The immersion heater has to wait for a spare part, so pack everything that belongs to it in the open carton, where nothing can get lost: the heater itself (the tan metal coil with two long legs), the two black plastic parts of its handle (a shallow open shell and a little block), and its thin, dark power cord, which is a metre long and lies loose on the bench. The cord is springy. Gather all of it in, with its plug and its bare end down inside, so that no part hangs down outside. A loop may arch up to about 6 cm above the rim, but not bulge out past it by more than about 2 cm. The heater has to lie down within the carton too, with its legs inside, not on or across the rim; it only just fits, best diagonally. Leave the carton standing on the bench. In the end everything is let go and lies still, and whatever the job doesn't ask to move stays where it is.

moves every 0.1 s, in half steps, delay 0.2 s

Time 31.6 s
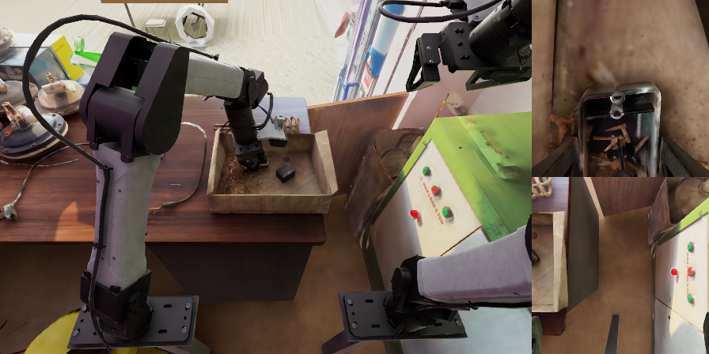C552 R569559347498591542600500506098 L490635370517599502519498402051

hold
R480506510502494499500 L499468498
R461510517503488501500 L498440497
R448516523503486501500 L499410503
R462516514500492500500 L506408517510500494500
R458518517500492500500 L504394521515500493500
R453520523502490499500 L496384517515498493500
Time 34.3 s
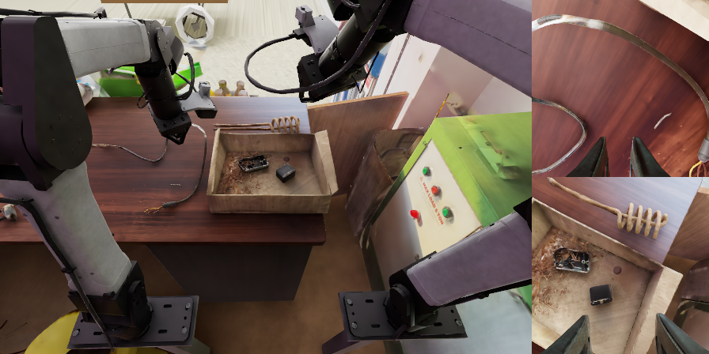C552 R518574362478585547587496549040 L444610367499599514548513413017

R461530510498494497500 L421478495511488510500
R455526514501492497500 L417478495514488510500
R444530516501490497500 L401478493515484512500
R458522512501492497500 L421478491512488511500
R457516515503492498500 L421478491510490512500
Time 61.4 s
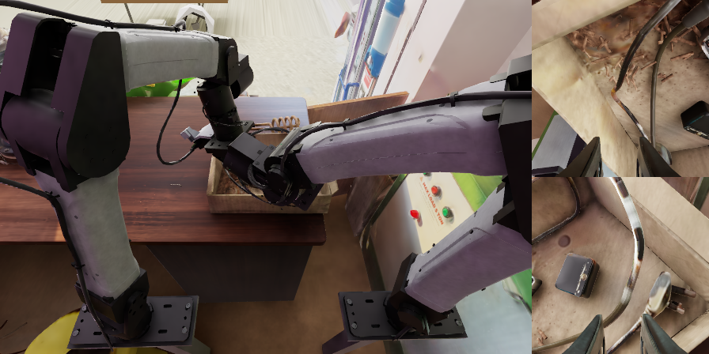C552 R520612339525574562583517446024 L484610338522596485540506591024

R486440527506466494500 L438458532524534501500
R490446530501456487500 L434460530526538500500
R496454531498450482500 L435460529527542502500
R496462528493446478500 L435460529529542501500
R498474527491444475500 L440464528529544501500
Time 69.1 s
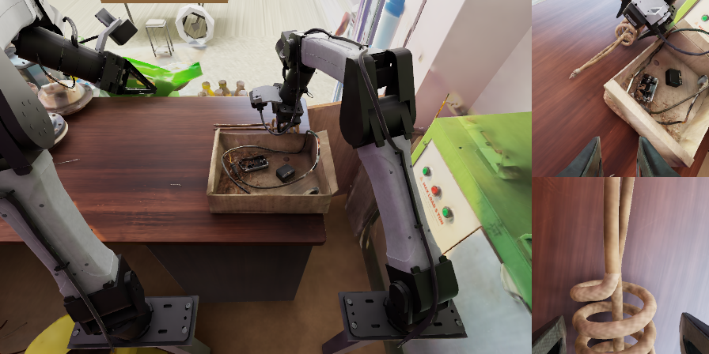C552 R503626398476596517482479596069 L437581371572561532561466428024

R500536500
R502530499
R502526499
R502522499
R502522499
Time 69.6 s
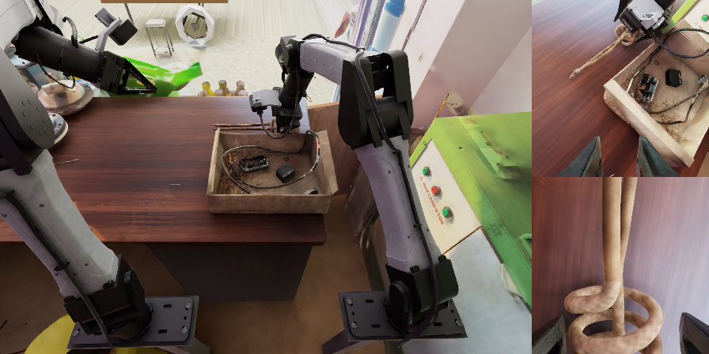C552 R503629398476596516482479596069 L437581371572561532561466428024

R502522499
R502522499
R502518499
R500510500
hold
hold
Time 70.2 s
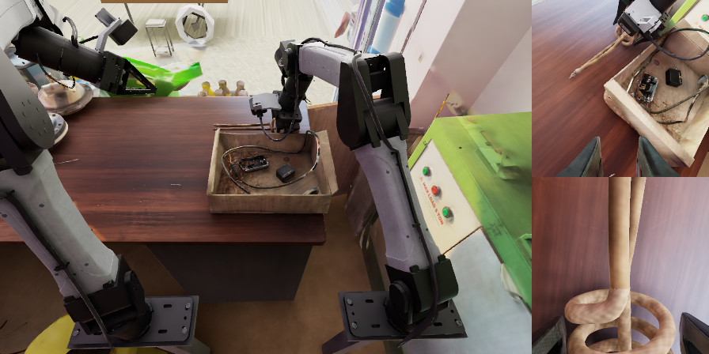C552 R503632398477596514481481596069 L437581371572561532561466429024

hold
R501498502502500499460
R501498502502500499460
R500498500502500499460
R500498500500500500460
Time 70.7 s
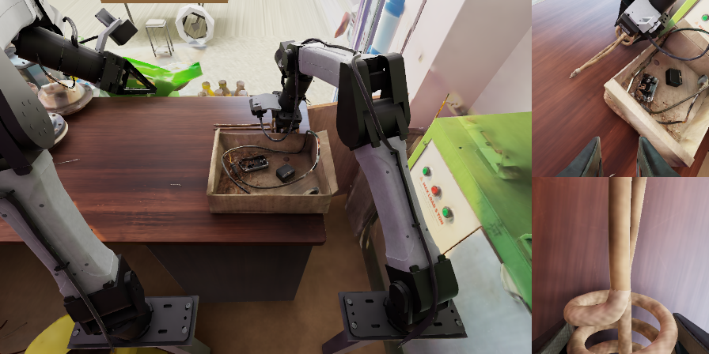C552 R503632398477596515481481596059 L437581371572561532561466429024

R500498500500500500460
R500452488504508500490
R500406477507516500490
R500364467510522501490
R494322468515528505490
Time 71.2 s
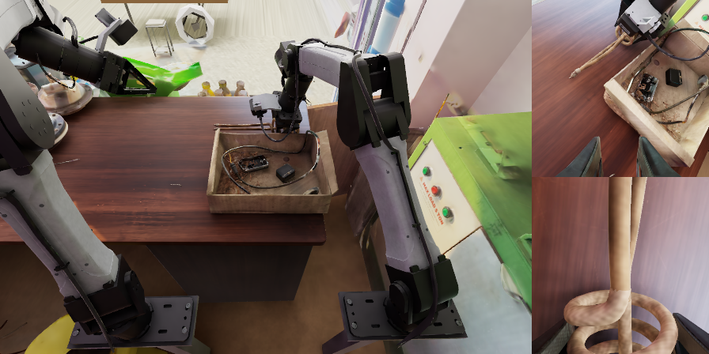C552 R504632397477596514482482597059 L437581371572561532561466429024

R483332487521520508490
R477340486522526512490
R479360478519532512490
R477382467513542513490
R473394460511548514490
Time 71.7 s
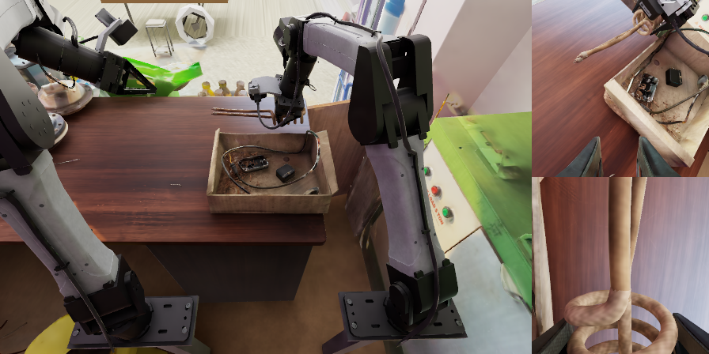C552 R504615393481596519494480598059 L437581371572561532561466429024

R469406463511554517490
R469418463510558520490
R472422463510562520490
R474422462510562520490
R472420463510562520490
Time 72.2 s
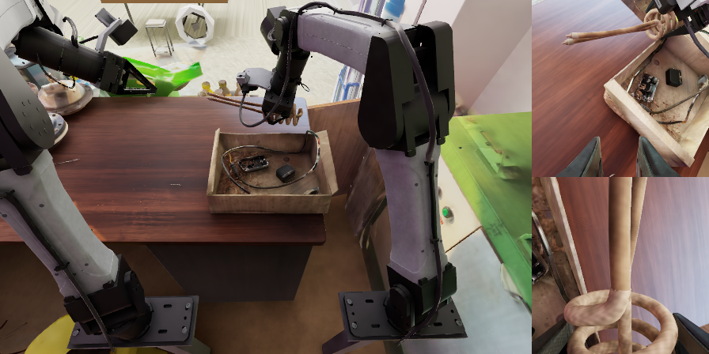C552 R499608386484596525522479595059 L437581371572561532561466429024

R473420465511562521490
R474420467511564521490
R476422465511564521490
R477424467511564521490
R479426466509564522490
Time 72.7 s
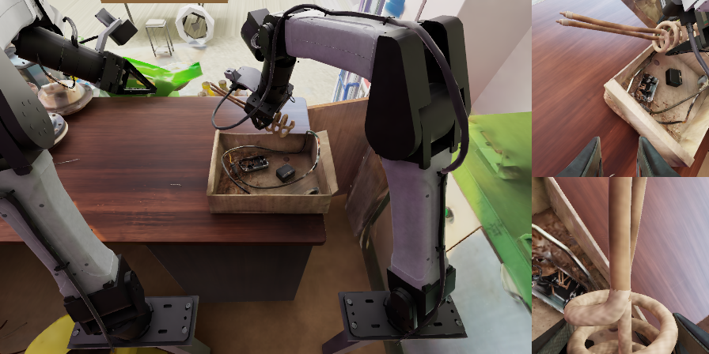C552 R494605379488595528554482583059 L437581371572561532561466429024

R480430468509564522490
R483432466509564522490
R484434463508564521490
R484434463507564522490
R483434466508564524490
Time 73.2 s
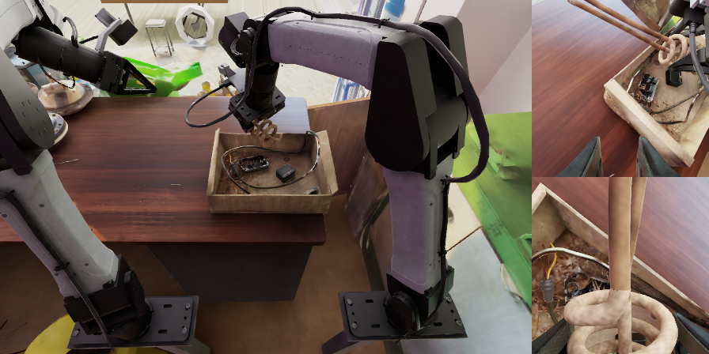C552 R490603373493595531579487559059 L437581371572561532561466429024

R484432470510564524490
R482430471510564524490
R482430471509564525490
R480430475510564527490
R476428480510564527490
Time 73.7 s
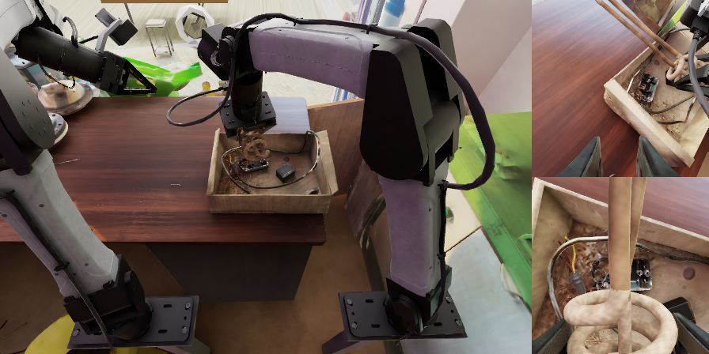C552 R488604365499596528595493529059 L437581371572561532561466429024

R474432481510564527490
R473438479510564527490
R473450479507562526490
R473454477505562523490
R475456478505562523490
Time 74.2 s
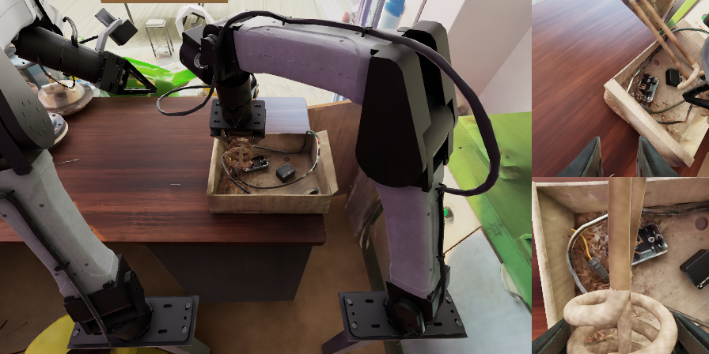C552 R486602358501597525600501494059 L437581371572561532561466429024

R472464478503562524490
R473470477502562522490
R472472475499562522490
R476470484503546519490
R477470486503542519490
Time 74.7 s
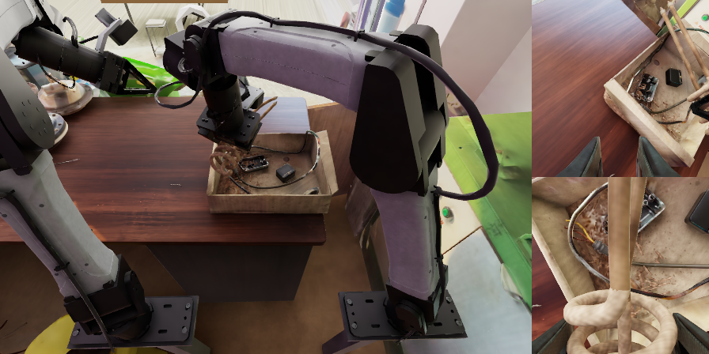C552 R484601351502598522591507460059 L437581371572561532561466429024

R479468485502540518490
R478470483502538518490
R478470488503528517490
R479470489502526515490
R481470488502526515490
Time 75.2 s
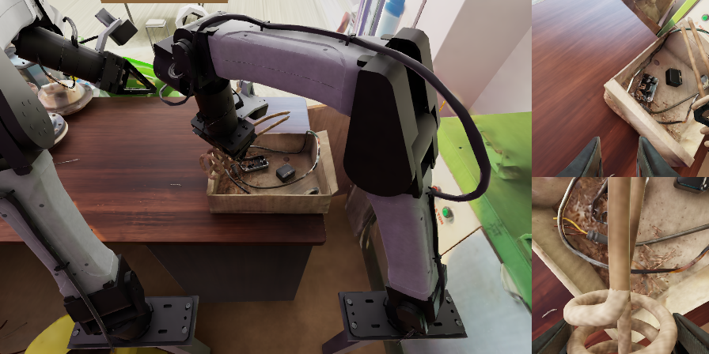C552 R483601347501598520579511440059 L437581371572561532561466429024

R479472485502528515490
R478472483502528515490
R482472486501524513490
R486472492502516511490
R487470499504510510490
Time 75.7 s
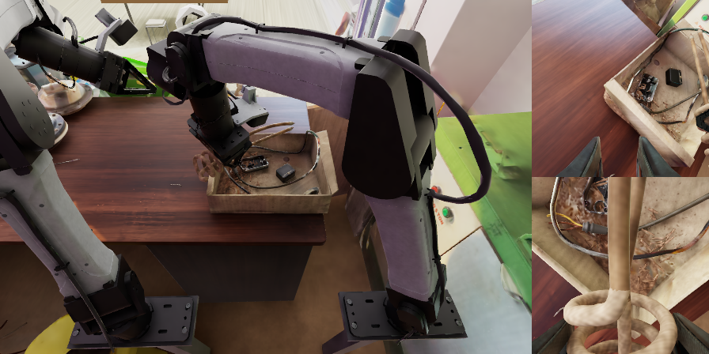C552 R481602344500598518569514429059 L437581371572561532561466429024

R488470500505506508490
R488468500505504508490
R488468500505504508490
R491472501504502507490
R494480499
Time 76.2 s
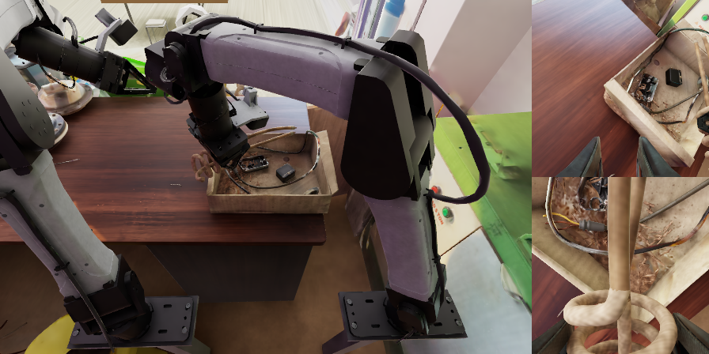C552 R481601343499598518565514425059 L437581371572561532561466429024

R497486499
R500490500
R500492500
R502494499
R502494499
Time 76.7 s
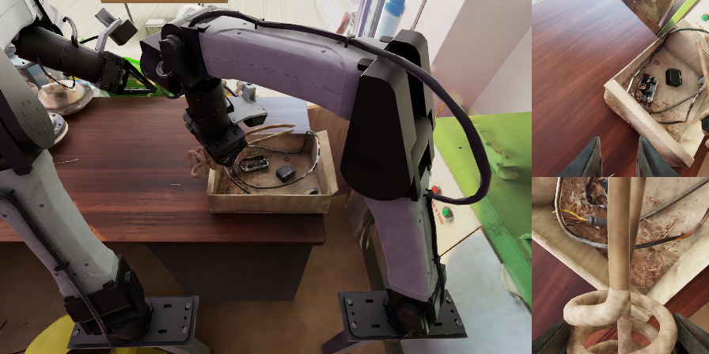C552 R480599343497598519564516425059 L437581371572561532561466429024

R502494499
R502494499
R502494499
R502494499
R502494499
R502494499
R502496499
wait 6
R514528510488500503490
R527552521477498505490
R531560523473496505490
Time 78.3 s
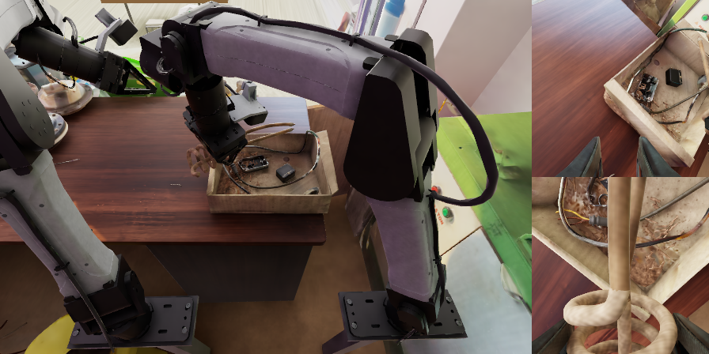C552 R480598343496598520564517425059 L437581371572561532561466429024

R542562530473496503490
R540566529473492503490
R538574523476492496490
R535580523480492491490
R525592513488492484490
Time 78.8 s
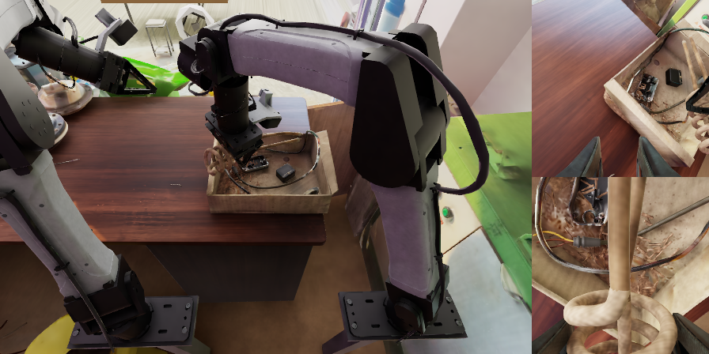C552 R487606348493599508563511423059 L437581371572561532561466429024

R519600507490494480490
R518582503493496481490
R517576504498498478490
R514572503502498477490
R511574503504498476490
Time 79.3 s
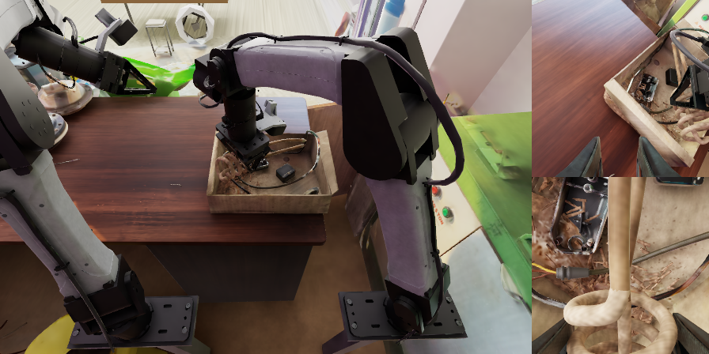C552 R490615351497600505565505424059 L437581371572561532561466429024

R512568497499500479490
R513562499500502481490
R515558502501504483490
R514558500502504480490
R513560499502504480490
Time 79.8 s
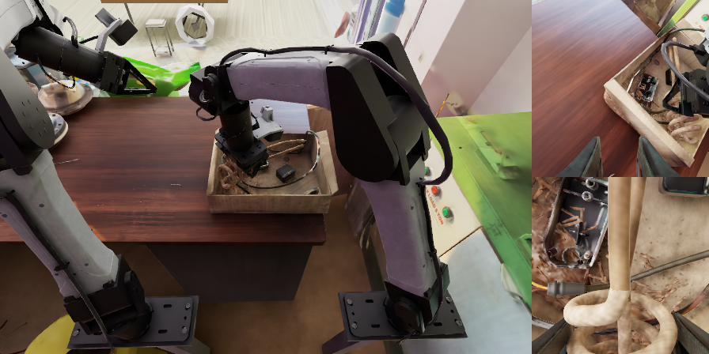C552 R490620352503599510567505426059 L437581371572561532561466429024

R513562499502504480490
R513560499502504480490
R515554498499504484490
R515548498498504485490
R516544499496504486490
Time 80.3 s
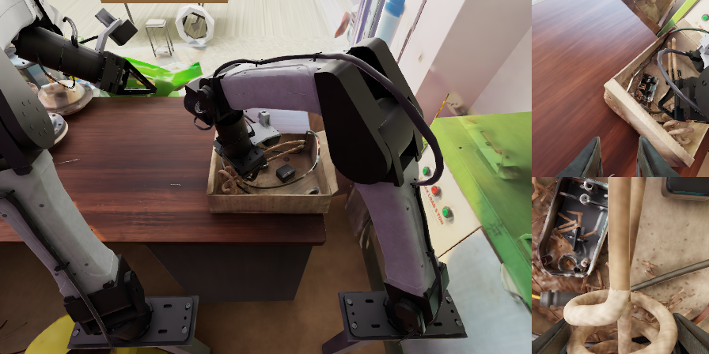C552 R490624352508599514567505426059 L437581371572561532561466429024

R515542498497502488490
R513542499495502489490
R515542498495502489490
R512534497495502489490
R509522499497502492490
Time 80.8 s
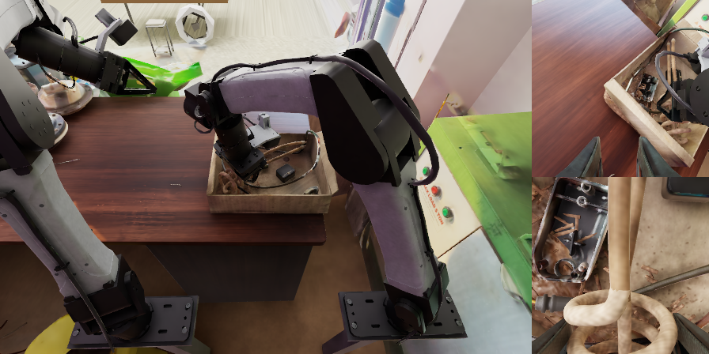C552 R491626352510598514567504425059 L437581371572561532561466429024

R504510500
hold
hold
hold
hold
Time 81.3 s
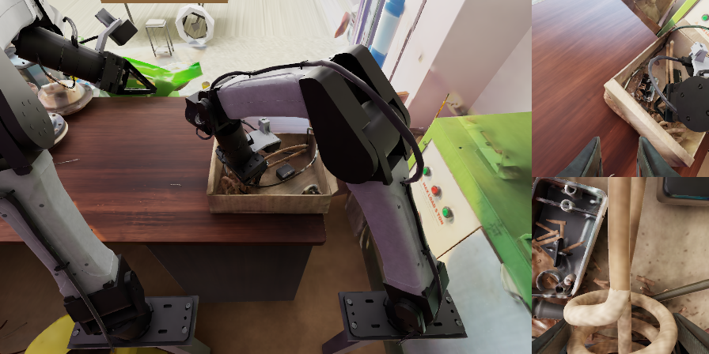C552 R492629352514598513566501425059 L437581371572561532561466429024

hold
hold
hold
hold
hold
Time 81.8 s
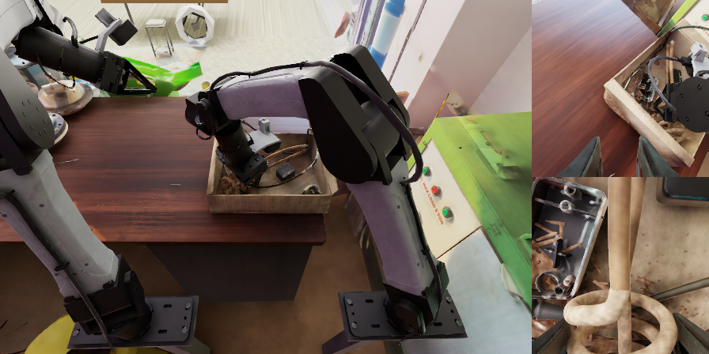C552 R492629352514598513566501425059 L437581371572561532561466429024

hold
hold
hold
hold
hold
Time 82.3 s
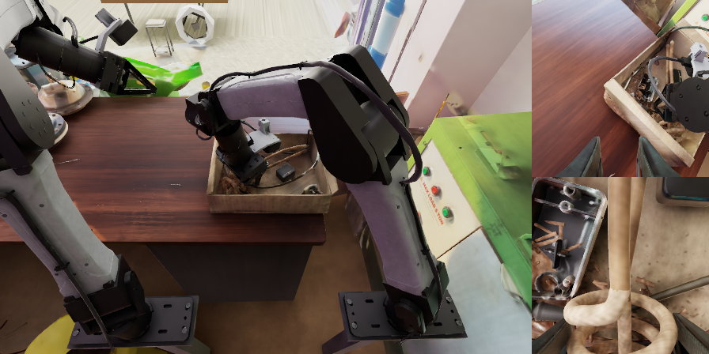C552 R492629352514598513566500425059 L437581371572561532561466429024

R497500499498500501514
R500500500498500501511
R498498501501500502509
R498496501
R500496500
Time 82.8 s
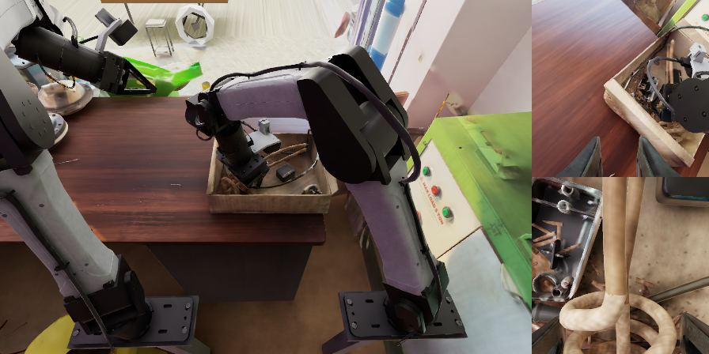C552 R492630352515598513566500425069 L437581371572561532561466429024

R499496498
R494452490
R488408484
R474372485505498504500
R467356492511498510500
R481366493520494509500
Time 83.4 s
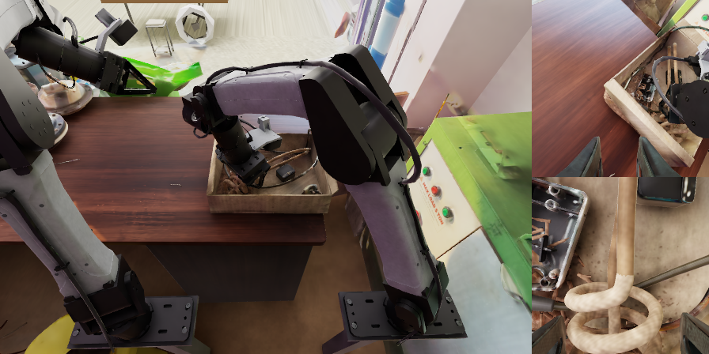C552 R493624349519598509566494425069 L437581371572561532561466429024

R497378492527488505500
R519394488536482497500
R530400491542476492500
R545410488543472485500
R551420491543470482500
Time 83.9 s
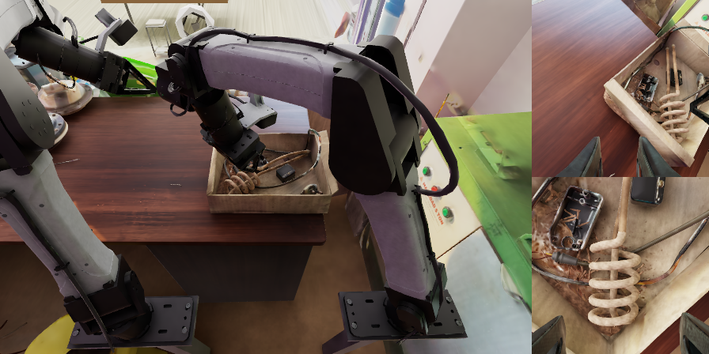C552 R490604344518596520572500430069 L437581371572561532561466429024

R554424492544470480500
R556424491543468478500
R554420492544468477500
R553420490544468477500
R541440498534478483500
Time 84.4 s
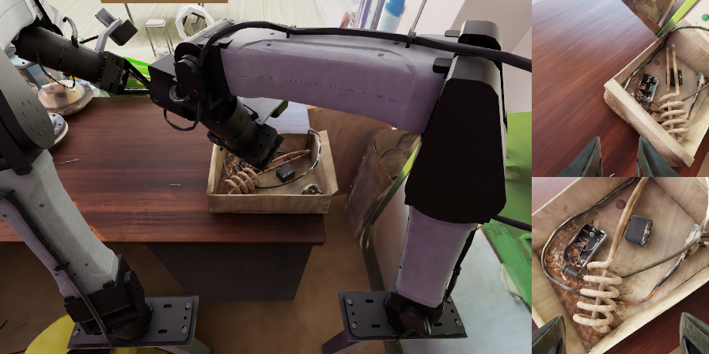C552 R498590340521587545584507447069 L437581371572561532561466429024

R528460506523488488500
R516476511514496491500
R511486507508496495500
R510488505507498496500
R509488504507498496500
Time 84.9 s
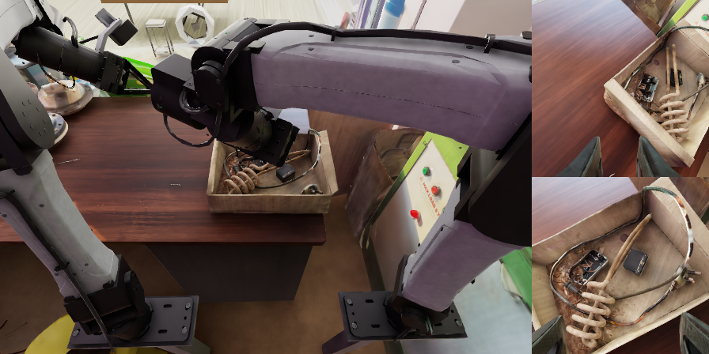C552 R502582339521578559590508457069 L437581371572561532561466429024

R508488502
R507490500
R504492500
R502496499
hold
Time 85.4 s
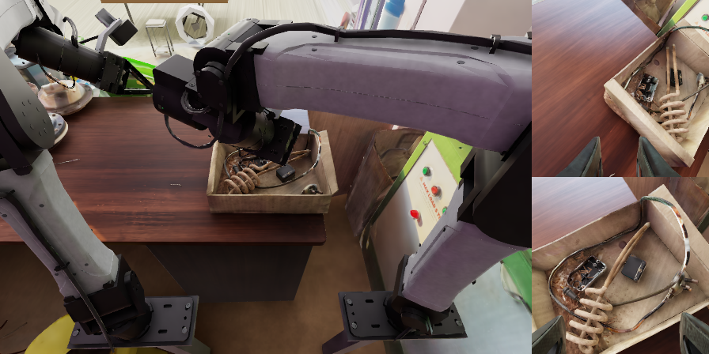C552 R503581339522576561591507458069 L437581371572561532561466429024

hold
hold
hold
hold
hold
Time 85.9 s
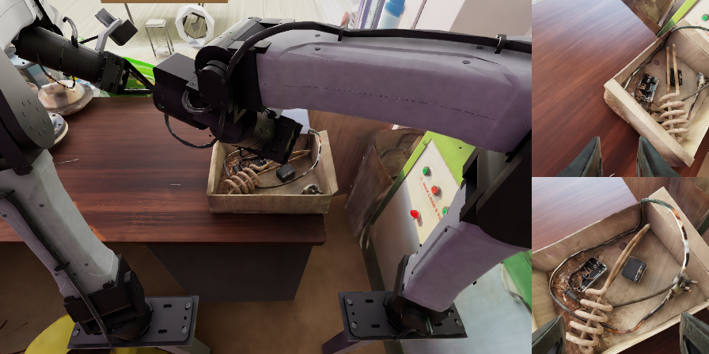C552 R503581339522575562591508459069 L437581371572561532561466429024

hold
hold
hold
hold
hold
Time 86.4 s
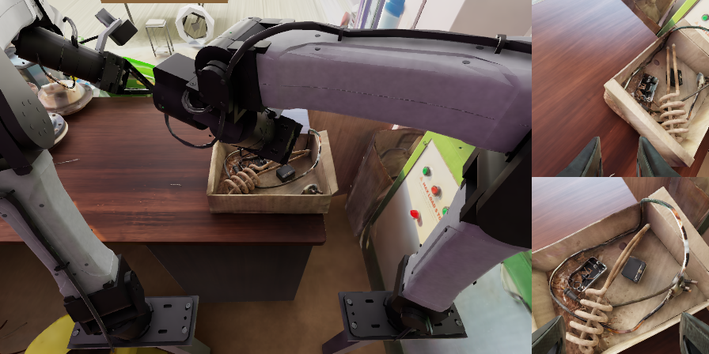C552 R503581339522575562591508459069 L437581371572561532561466429024

hold
hold
hold
hold
hold
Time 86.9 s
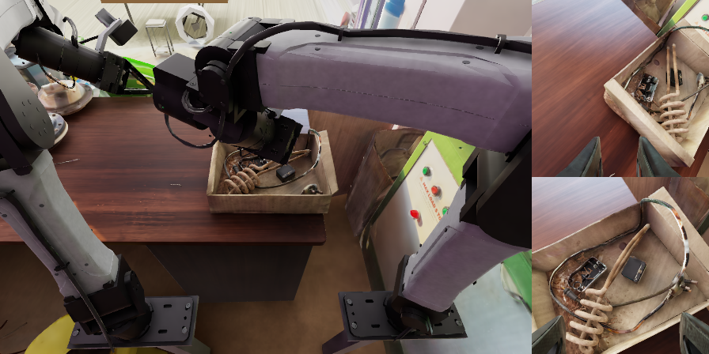C552 R503581339522575562591508459069 L437581371572561532561466429024

done
